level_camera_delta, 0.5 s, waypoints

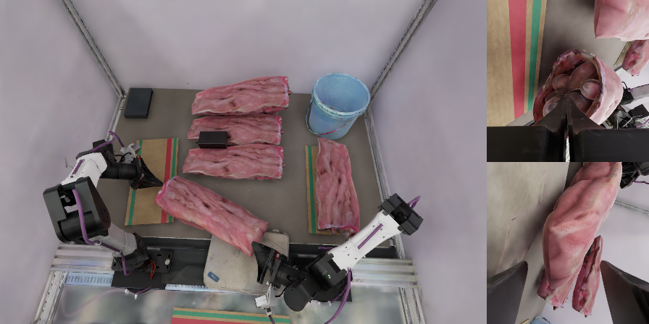R 49 866 143, -82 39 42, -41 -91 6, 83. L -308 875 380, 70 68 23, 62 -73 28, 0. Camera 968, 0 88 47, 100 0 0

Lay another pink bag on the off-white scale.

R477505520495508499501 L516512485494507499500
